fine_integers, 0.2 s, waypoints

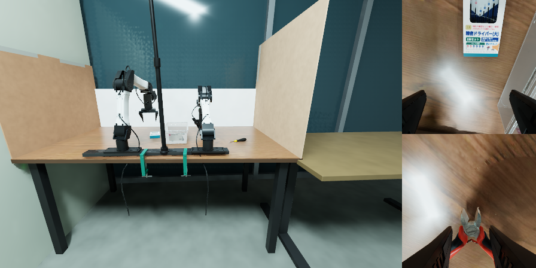R 437 -227 38, -8 -1 -100, 65 -76 -5, 41. L 331 180 151, 6 1 -100, 24 -97 0, 91. Camera -893 -193 369, 97 -2 -26, -2 -100 0
43704,-22715,3781,-29216,-10912,1158,4143,33054,18014,15096,-31099,-3801,-958,9123

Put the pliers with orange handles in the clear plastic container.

44644,-22795,5945,-29380,-11086,368,0,33081,18015,15092,-31098,-3797,-971,9240
